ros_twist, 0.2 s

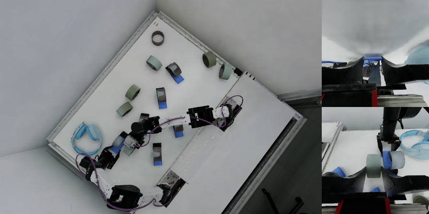R 326 217 105, -3 94 -33, 100 1 -5, 48. L 394 324 11, 1 -34 -94, 100 6 -1, 54. Camera 292 -6 1184, 4 -6 -100, -78 -62 1

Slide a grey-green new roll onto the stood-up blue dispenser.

right_twist: {linear: {x: 0.030, y: 0.005, z: -0.005}, angular: {x: 0.02, y: 0.00, z: -0.01}}
right_gripper: {position: 0.030}
left_twist: {linear: {x: 0.000, y: 0.000, z: 0.000}, angular: {x: 0.00, y: 0.00, z: 0.00}}
left_gripper: {position: 0.030}
